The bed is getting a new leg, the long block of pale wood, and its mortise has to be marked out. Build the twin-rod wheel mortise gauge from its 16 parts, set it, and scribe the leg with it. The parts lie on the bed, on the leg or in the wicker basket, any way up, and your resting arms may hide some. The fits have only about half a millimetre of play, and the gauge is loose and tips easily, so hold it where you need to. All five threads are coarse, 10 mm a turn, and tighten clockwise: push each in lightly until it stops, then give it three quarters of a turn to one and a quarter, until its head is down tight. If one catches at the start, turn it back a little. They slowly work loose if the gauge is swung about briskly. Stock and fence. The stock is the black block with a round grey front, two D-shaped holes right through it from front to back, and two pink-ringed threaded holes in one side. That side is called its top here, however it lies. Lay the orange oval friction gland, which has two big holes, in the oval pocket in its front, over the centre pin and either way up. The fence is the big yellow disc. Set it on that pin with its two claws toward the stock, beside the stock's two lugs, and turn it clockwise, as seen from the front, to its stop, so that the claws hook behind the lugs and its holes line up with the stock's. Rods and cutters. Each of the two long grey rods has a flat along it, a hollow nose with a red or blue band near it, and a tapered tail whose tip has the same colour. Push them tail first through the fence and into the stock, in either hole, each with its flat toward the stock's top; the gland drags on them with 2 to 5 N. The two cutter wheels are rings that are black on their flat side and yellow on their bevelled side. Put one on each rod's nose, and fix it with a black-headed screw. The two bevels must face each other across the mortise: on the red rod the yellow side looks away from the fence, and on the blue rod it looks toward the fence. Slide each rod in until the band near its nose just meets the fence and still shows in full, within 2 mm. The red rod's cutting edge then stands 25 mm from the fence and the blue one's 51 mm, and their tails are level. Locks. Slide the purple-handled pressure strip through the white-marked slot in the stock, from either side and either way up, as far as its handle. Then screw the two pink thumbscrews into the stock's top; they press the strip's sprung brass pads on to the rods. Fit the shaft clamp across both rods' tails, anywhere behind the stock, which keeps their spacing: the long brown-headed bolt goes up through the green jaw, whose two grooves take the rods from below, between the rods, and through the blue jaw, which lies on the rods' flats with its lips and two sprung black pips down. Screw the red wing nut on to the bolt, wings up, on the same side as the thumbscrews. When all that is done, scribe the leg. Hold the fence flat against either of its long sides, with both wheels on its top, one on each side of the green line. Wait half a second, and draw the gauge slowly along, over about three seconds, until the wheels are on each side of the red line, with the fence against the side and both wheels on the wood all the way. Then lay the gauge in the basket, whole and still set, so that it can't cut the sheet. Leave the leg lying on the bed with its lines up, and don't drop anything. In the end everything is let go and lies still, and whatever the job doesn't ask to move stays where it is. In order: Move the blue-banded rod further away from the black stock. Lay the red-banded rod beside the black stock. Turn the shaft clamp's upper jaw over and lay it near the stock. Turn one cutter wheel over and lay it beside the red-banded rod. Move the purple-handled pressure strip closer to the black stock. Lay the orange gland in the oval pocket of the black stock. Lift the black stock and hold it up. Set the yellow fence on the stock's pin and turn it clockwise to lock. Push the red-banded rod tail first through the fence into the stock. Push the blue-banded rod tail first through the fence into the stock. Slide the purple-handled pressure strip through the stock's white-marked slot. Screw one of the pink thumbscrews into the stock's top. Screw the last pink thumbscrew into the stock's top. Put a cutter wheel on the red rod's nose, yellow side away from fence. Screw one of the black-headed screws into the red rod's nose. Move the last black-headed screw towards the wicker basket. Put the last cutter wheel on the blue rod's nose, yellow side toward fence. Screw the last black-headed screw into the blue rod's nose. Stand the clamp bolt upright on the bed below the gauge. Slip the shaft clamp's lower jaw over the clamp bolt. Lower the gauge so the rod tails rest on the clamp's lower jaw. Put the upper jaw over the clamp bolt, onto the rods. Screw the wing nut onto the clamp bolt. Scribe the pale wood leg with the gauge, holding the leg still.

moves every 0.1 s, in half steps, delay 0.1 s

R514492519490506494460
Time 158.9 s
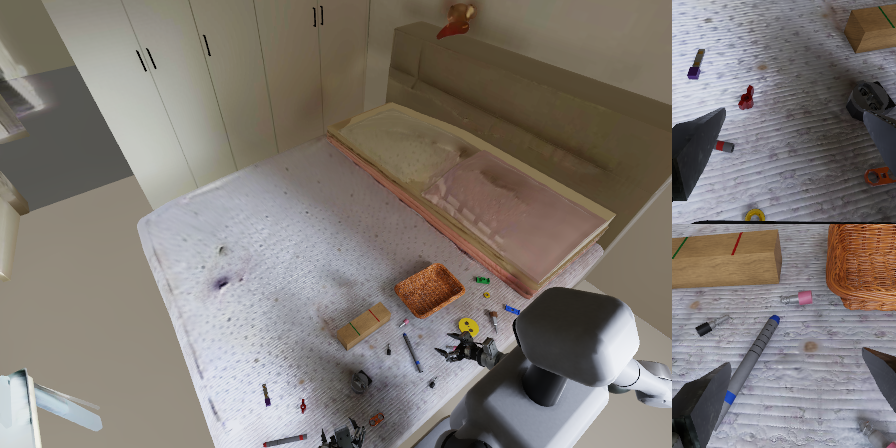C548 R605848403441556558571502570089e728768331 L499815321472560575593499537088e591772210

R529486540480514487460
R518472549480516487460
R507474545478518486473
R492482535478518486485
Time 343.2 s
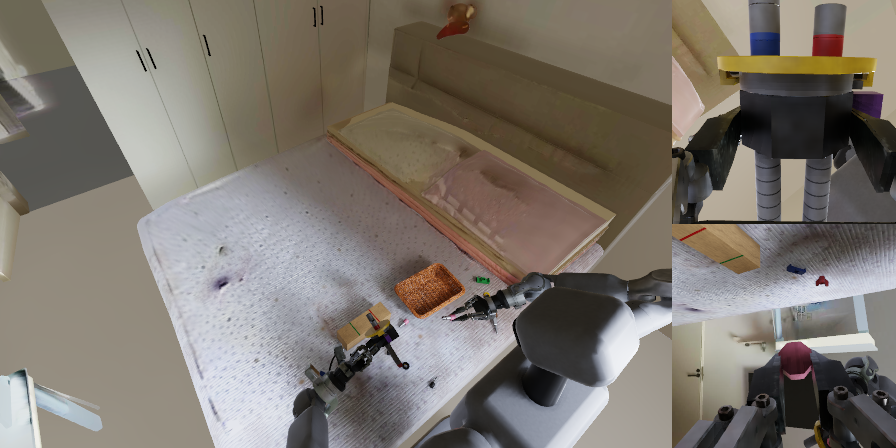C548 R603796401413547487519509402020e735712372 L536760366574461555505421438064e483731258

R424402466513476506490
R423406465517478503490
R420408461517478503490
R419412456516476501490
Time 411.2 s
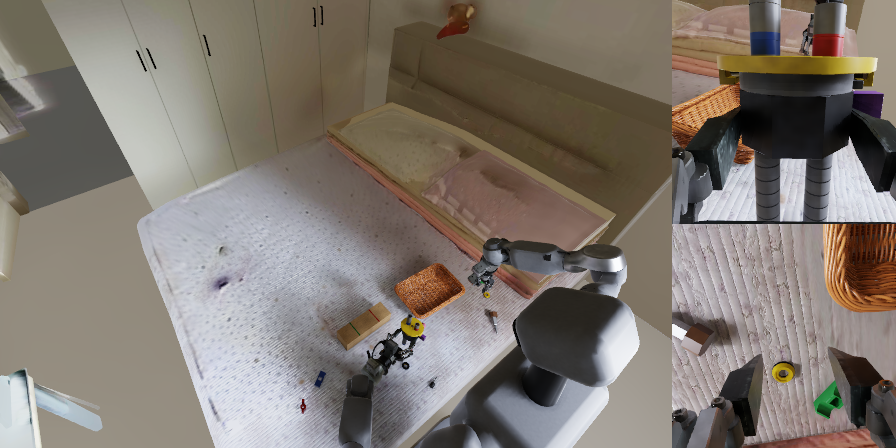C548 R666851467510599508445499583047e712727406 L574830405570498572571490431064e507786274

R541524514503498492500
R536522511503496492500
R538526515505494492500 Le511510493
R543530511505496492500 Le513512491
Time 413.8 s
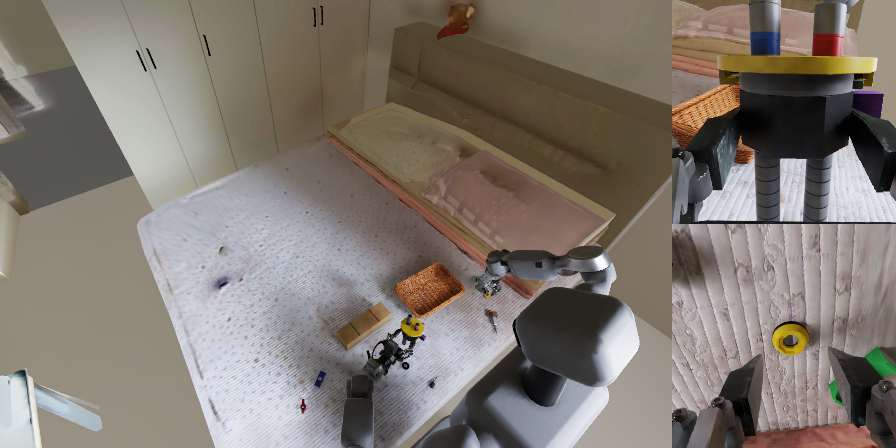C548 R683869474520597515440500580047e707733410 L574830405570498572571490431064e511789272

R508524503
R509526501
R507520500
R506514502
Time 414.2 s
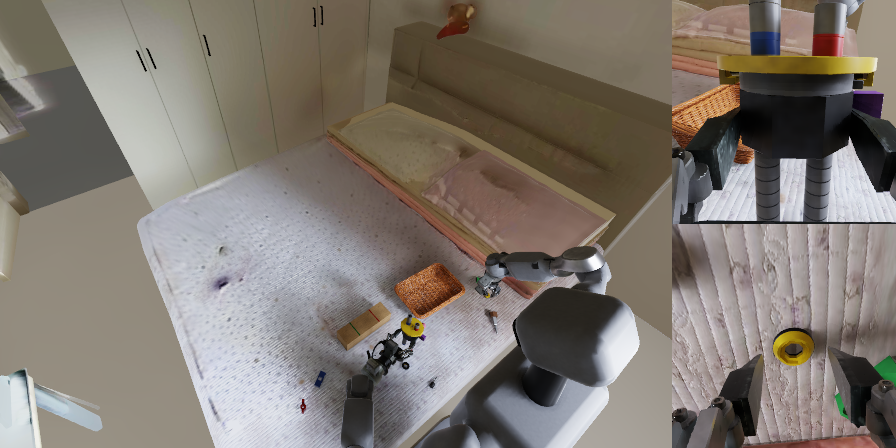C548 R684874475521597515440500580047e705735411 L574830405570498572571490431064e511789272

R505514503
R505514503
R503514502
R504512500
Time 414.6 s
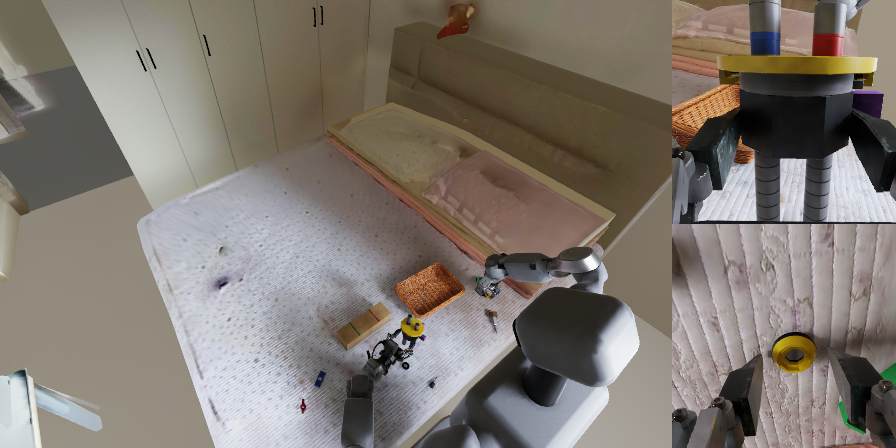C548 R685877475521597515440500580047e703736412 L574830405570498572571490431064e511789272

R503506499499500497465
R500500500500500500500
R500500500500500500509
R501502498500500500517
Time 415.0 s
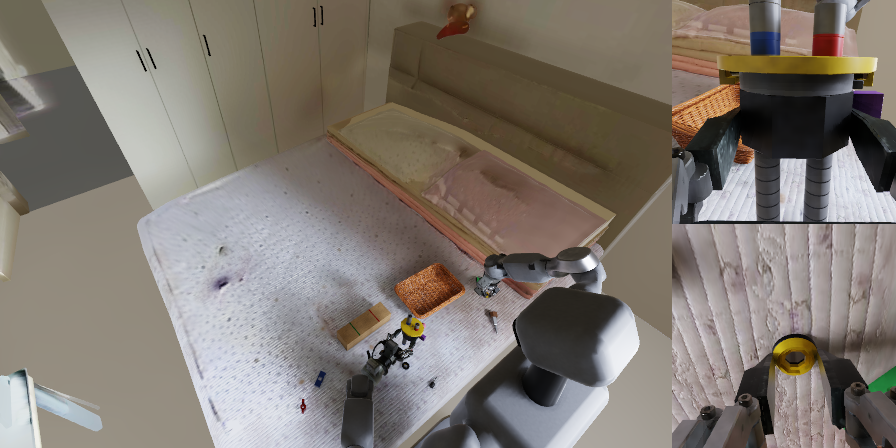C548 R685877476521597515440500580031e702737412 L574830405570498572571490431064e511789272

R501500498500500500514
R501500498500500500506
hold
hold
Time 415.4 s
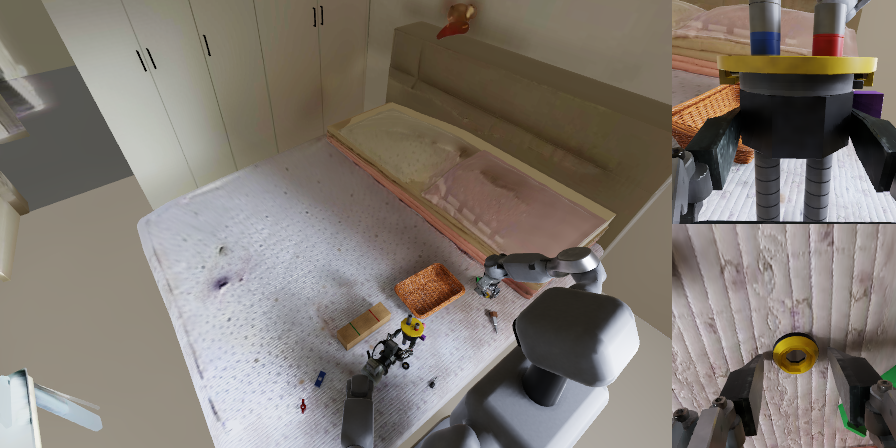C548 R685877476521597515440500580046e703737412 L574830405570498572571490431064e511789272

hold
R498500499500500500465
R498498499500500500465
R501498498500500500474
